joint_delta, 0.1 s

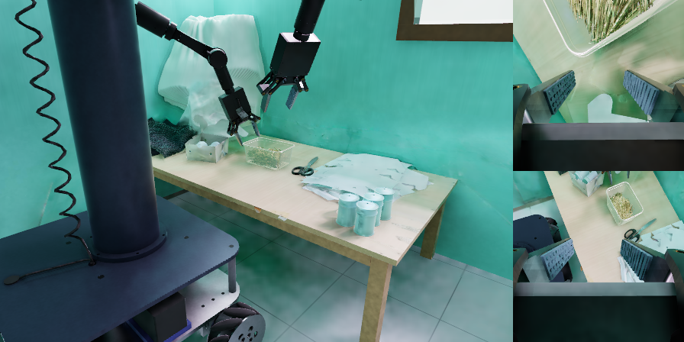R joints -22 34 -103 88 47 -29, 401 -134 270, 17 48 -86, 95 -32 1, 70. L joints 33 94 -22 -68 39 75, 628 201 63, 36 -13 -93, -88 29 -38, 71. Camera -319 -758 452, 67 65 -36, 70 -72 0

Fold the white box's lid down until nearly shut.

R500500500500500500502 L493502504505508395513
